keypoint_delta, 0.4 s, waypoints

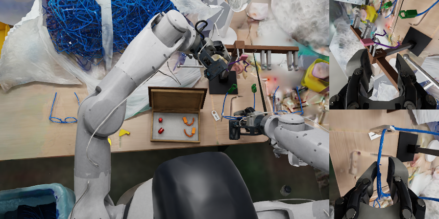R 294 1016 335, -44 77 46, -6 -54 84, 17. L 201 819 474, 77 64 -5, -62 72 -31, 44. Camera 1144, 0 94 34, 100 0 0

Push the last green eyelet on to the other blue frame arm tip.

R476472528502504484506528460 L500502500498503497504497500
